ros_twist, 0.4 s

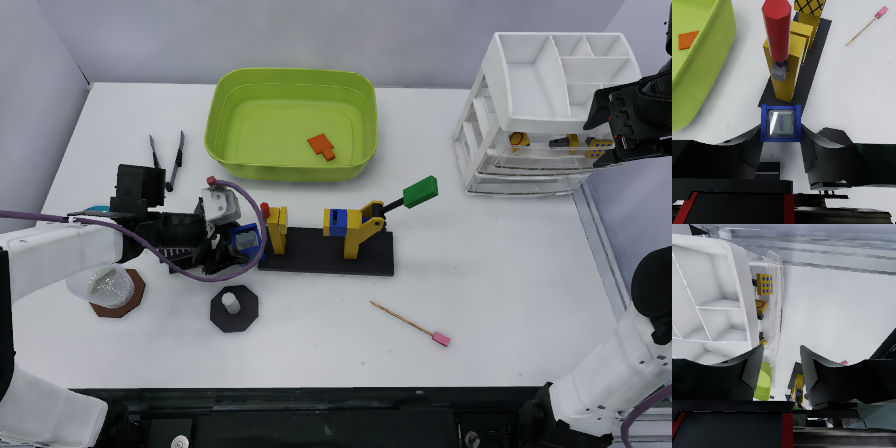R 392 -415 251, 25 -28 -93, -97 -8 -24, 59. L 318 155 59, 23 -83 -50, -96 -27 0, 54. Camera -3 6 704, 49 -3 -87, -1 -100 3

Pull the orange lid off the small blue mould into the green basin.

right_twist: {linear: {x: 0.010, y: -0.011, z: -0.024}, angular: {x: 0.02, y: 0.02, z: -0.06}}
right_gripper: {position: 0.060}
left_twist: {linear: {x: 0.000, y: 0.001, z: 0.000}, angular: {x: 0.00, y: 0.00, z: 0.00}}
left_gripper: {position: 0.012}
